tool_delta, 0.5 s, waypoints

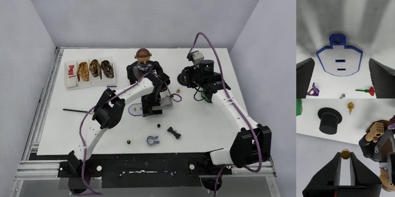R 221 772 563, -25 58 77, -93 8 -35, 17. L 4 945 484, 0 100 -1, 11 -1 -99, 91. Camera 962, 2 87 50, 100 -3 0

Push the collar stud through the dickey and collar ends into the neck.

R500500500500500500483 L502499505501501500461
